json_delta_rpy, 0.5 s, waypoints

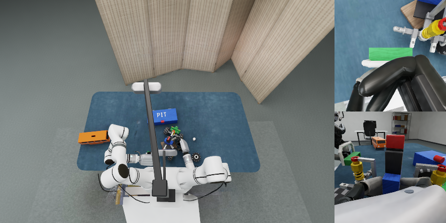R 276 -40 83, 29 95 -15, 96 -29 1, 31, tips -1 94 125, -16 122 152, -14 79 81, -30 80 71, -46 83 61. L 169 119 89, 31 -8 -95, -28 -96 0, 25, tips 0 91 122, 21 117 147, 18 80 81, 34 81 71, 54 79 71. Camera -100 -13 1288, 48 0 -88, -2 -100 -1

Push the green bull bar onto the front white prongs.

{"right": {"position": {"x": -1.7, "y": 0.6, "z": -2.1}, "rotation": {"roll": -0.1, "pitch": 0.4, "yaw": 0.2}, "grip": 0.00, "thumb": {"thumb_x": -0.2, "thumb_y": -0.7, "thumb_z": 1.0}, "little": {"little_x": -0.1, "little_y": 0.0, "little_z": 0.1}}, "left": {"position": {"x": -24.5, "y": -42.6, "z": -14.8}, "rotation": {"roll": -0.2, "pitch": -0.2, "yaw": -10.4}, "grip": 0.00, "thumb": {"thumb_x": 0.0, "thumb_y": -0.1, "thumb_z": 0.1}, "index": {"index_x": 0.0, "index_y": -0.4, "index_z": -0.1}, "ring": {"ring_x": 0.0, "ring_y": 0.0, "ring_z": -0.1}, "little": {"little_x": -0.1, "little_y": 0.0, "little_z": -0.1}}}
